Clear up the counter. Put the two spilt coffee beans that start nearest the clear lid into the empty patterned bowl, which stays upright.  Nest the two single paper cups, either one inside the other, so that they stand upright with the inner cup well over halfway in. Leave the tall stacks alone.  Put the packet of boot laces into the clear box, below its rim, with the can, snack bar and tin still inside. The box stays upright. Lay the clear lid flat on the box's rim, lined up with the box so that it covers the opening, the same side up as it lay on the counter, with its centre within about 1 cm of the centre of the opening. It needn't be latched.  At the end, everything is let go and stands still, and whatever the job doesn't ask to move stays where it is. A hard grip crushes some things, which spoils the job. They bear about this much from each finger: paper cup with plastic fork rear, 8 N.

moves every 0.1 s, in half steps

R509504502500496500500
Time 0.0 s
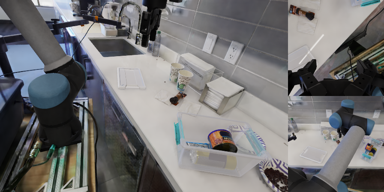C535 R508536385500600501468501405085

R531516508500486500500
R562534516500470500500
R602560530500452500500
R637588545500432500500
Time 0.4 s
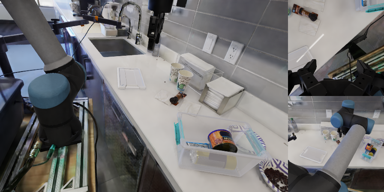C535 R513539386500600501475501403085

R664620561500416500500
R679652577499402498500
R683682593499394498500
R639648576499416498500
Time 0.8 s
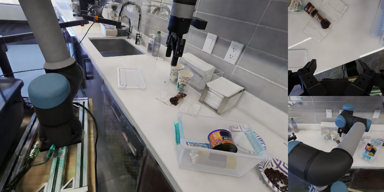C535 R536556395500600501516501401085

R632666586500412500500
R619680592498412501500
R613700602498406501500
R584662580498426501500
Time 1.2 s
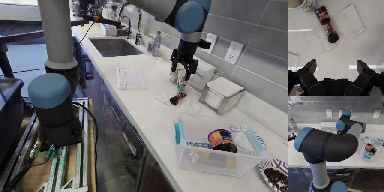C535 R549574404500600501546500411085

R570666582498428501500
R556656576500434500500
R544646569500440500500
R532620556500452500500
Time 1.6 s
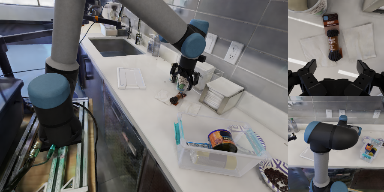C535 R559595415500600500572500431085

R519582538500466500500
R509550525500480500500
R504528513500488500500
R500516506
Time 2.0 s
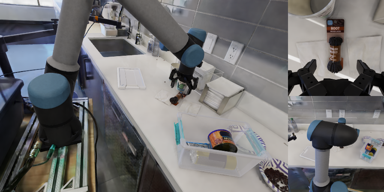C535 R561602418501600500579500439085

R499510504
R499506502
R496506501
R496504501
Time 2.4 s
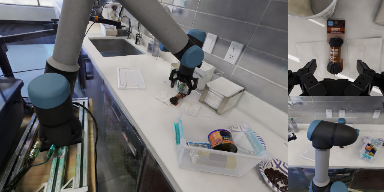C535 R561603419501600500580500440085

hold
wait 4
R501520502
R502560506
R502580508500502500500
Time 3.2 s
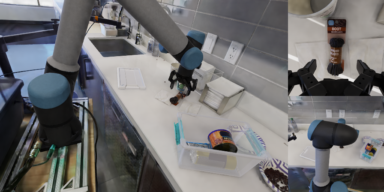C535 R560606419500600500580500440085

R502572508
R502552506
R501530504
R501514502
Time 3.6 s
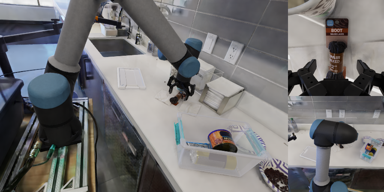C535 R561613420500600500580500440085

R500506500
hold
R500496500
R500494500
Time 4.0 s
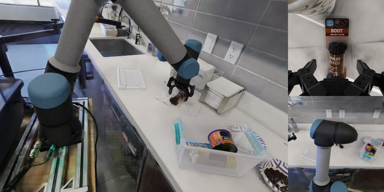C535 R560614420500600500580500440085

R500494500
R500494500
R502494499
R502494499
R502494499
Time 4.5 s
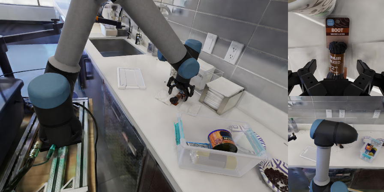C535 R560614420500600500580500440085

R502494499
R502496499
hold
hold
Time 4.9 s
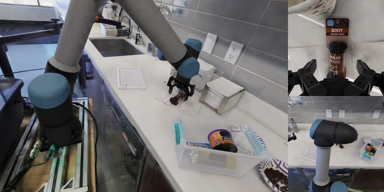C535 R560613420500600500580500440085

hold
hold
R502500499500500500460
R502500499500500500460
R502500499500500500460
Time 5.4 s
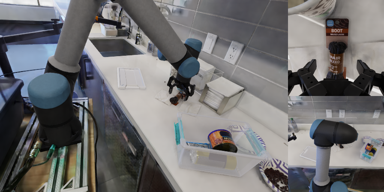C535 R561613420500600500580500440080

hold
R500502500500500500460
R498502501500500500460
R498502501500500500460
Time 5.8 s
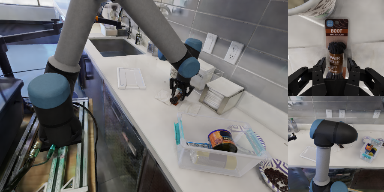C535 R561613420501600500580500440042

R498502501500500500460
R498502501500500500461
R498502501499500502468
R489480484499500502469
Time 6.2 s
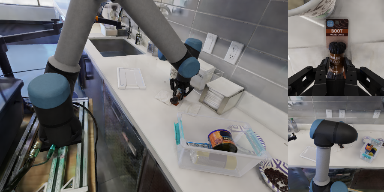C535 R561613420501600500580500440031

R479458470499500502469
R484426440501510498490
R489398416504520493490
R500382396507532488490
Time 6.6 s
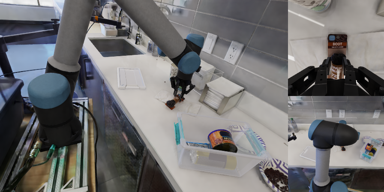C535 R559606414501600501578500437023

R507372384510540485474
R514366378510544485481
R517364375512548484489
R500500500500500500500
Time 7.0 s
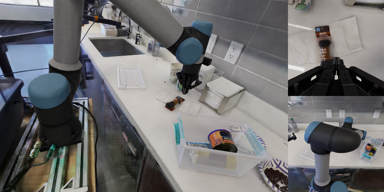C535 R561592402507600504567498426001

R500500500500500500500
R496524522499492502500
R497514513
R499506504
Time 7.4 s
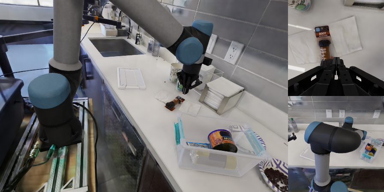C535 R561592401507600504567498426001

R499504502
hold
R499502502500498500540
R499500502500500500540
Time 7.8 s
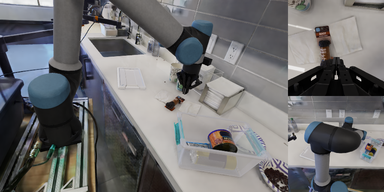C535 R561592401507600504567498426001

R499500502500500500540
R498498501500500500540
R500496500500500500540
R500496500500500500540
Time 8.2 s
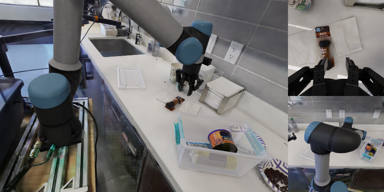C535 R561592402507600504567498426041

R500486500500500500540
R500478500500500500540
R500478500500500500538
R502480499500500500526
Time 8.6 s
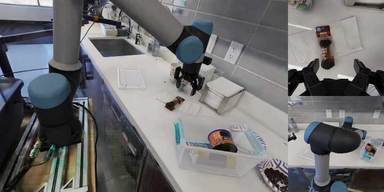C535 R561591402507600504567498426077

R502484499500500500512
R502488499
R502488499
R502490499
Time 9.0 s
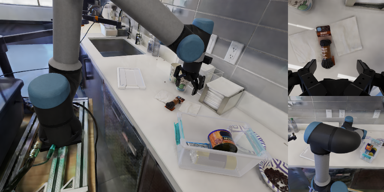C535 R561590402506600504567499426085

R502490499
R502494499
R502496499
hold
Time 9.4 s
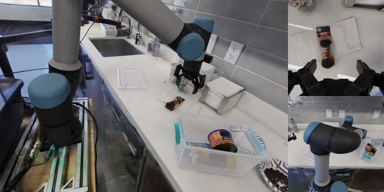C535 R561589402507600504567498426085

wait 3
R487536514497492503500
R461596538492478510500
R445628548490470515500
R450616543492474515500
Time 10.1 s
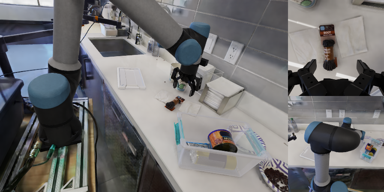C535 R558596405504600502572499431085

R460586530492480510500
R476552517496488507500
R486530508497494505500
R491518505
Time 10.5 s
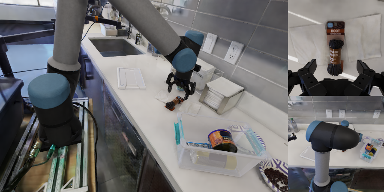C535 R555603407501600500576500435085

R494512502
R494510502
R496506501
hold
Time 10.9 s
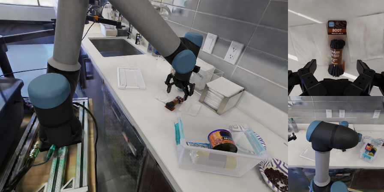C535 R554605408500600500577500436085

hold
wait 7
R502516499
R502550499
R502568499
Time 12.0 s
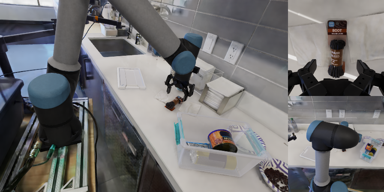C535 R554607408500600500577500436085

R500562500
R499546498
R499528498
R499516498
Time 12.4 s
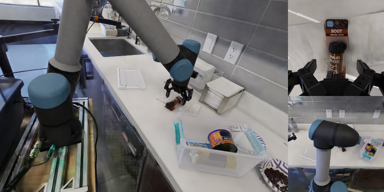C535 R554612408500600500577500436085

R499510498
R499508498
R498506499
R498504501
